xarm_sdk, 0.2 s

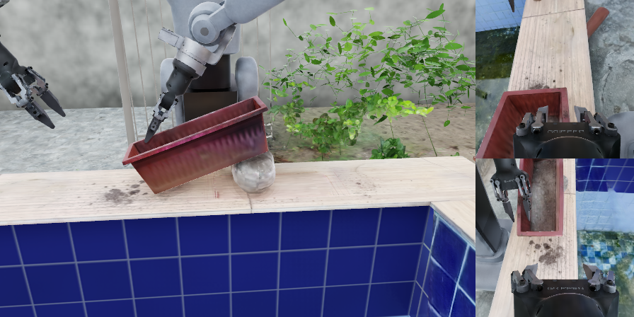R 381 -307 192, -4 58 -82, 100 6 0, 77. L 265 -150 110, 17 -53 -83, -98 -3 -18, 45. Camera 1175 -8 420, -92 7 -38, 8 100 -1
right.set_servo_cartesian([381.0, -307.0, 192.4, -179.8, -35.2, 93.3])
right.set_gripper_position(647)
left.set_servo_cartesian([264.7, -150.3, 109.9, -167.8, -31.8, -94.5])
left.set_gripper_position(375)

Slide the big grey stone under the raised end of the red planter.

right.set_servo_cartesian([381.0, -306.7, 192.4, -179.8, -35.3, 93.4])
right.set_gripper_position(639)
left.set_servo_cartesian([266.6, -146.6, 149.6, -167.4, -32.2, -94.8])
left.set_gripper_position(383)
